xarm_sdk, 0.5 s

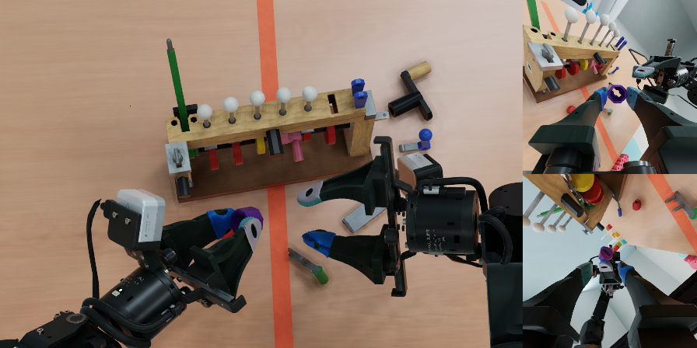R 233 -35 144, 17 93 -33, -71 -12 -70, 36. L 232 34 139, 63 -73 -26, -47 -63 61, 26. Camera 40 25 918, 30 -2 -95, -6 -100 0
right.set_servo_cartesian([232.9, -35.1, 143.7, -115.5, 39.6, -27.0])
right.set_gripper_position(335)
left.set_servo_cartesian([232.3, 34.4, 139.1, 113.4, -48.1, 23.1])
left.set_gripper_position(238)

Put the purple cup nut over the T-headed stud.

right.set_servo_cartesian([237.8, -75.5, 147.2, -117.1, 6.4, -25.5])
right.set_gripper_position(407)
left.set_servo_cartesian([264.2, 54.8, 174.1, 162.8, -49.1, -18.9])
left.set_gripper_position(0)
